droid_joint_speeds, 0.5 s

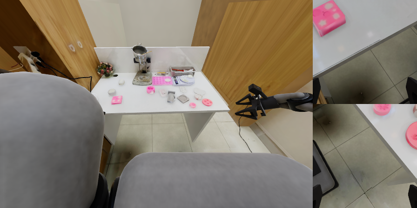R joints -52 98 -69 -98 50 -11 -52, 409 -385 152, 36 58 -73, 85 -53 0, 89. L joints -50 106 -78 -113 65 -10 -22, 399 384 139, 68 -36 -64, -47 -88 0, 89. Torso joints 560. Base. Camera 67 61 534, 70 0 -72, 0 -100 0

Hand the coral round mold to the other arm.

[0.00, 0.00, 0.00, 0.00, 0.00, 0.00, 0.00, 0.01, 0.00, 0.00, 0.00, 0.00, 0.00, 0.00, 0.00, 0.01, 0.000, 0.051, 0.007, 0.000]
